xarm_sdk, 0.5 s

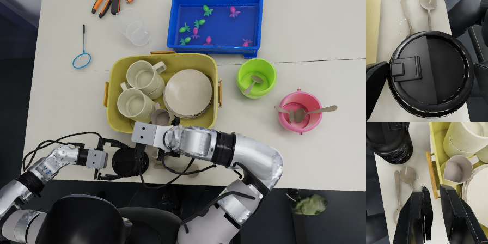R 218 -10 194, 10 54 -83, 99 -16 1, 17. L 157 130 107, -9 -77 -63, -99 11 1, 83. Camera 149 -200 874, 16 18 -97, 1 -98 -18
right.set_servo_cartesian([218.1, -10.0, 194.3, 179.2, -33.6, 81.0])
right.set_gripper_position(171)
left.set_servo_cartesian([156.5, 129.7, 107.2, 179.3, -50.7, -96.1])
left.set_gripper_position(847)

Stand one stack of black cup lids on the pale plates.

right.set_servo_cartesian([195.5, -9.8, 193.5, 180.0, -35.2, 83.6])
right.set_gripper_position(180)
left.set_servo_cartesian([156.0, 126.2, 107.0, 179.2, -50.6, -96.0])
left.set_gripper_position(850)
